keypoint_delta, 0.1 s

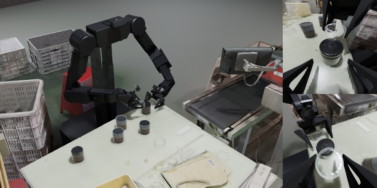R -6 1162 1586, 77 60 22, 27 0 -96, 70. L 60 1207 1640, -63 40 -67, -73 -2 68, 93. Camera 1251, 0 56 83, 100 0 0

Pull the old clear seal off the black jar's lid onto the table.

R480492514527495457494494478 L516468512498501503504496496
